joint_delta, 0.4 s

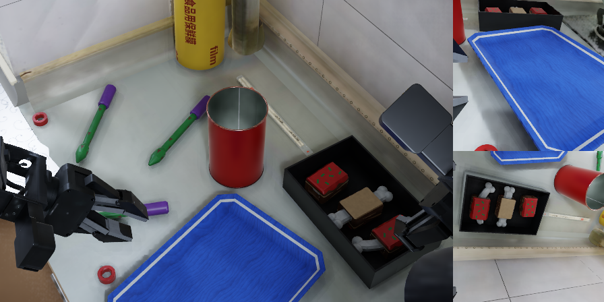R joints -48 -52 39 -110 -2 27 65, 522 -158 246, 34 57 -75, 89 7 45, 101. L joints 49 20 -10 -141 -77 2 -34, 257 113 57, 70 -36 -61, -64 6 -77, 34. Camera 90 -409 829, 35 55 -76, 85 -53 0

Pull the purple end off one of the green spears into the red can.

R500500500500500500500499 L584468512470672588538501
